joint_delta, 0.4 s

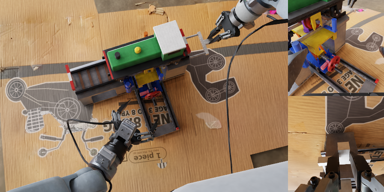R joints 5 54 -79 39 -143 -19 58, 542 -266 153, -4 49 -87, -100 -8 0, 16. L joints 36 -39 69 -101 -36 -22 -29, 344 10 206, 67 -66 -34, -70 -71 -1, 101. Camera 110 65 1206, 26 -6 -96, -22 -98 0

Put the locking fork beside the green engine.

R504499498522495517488484
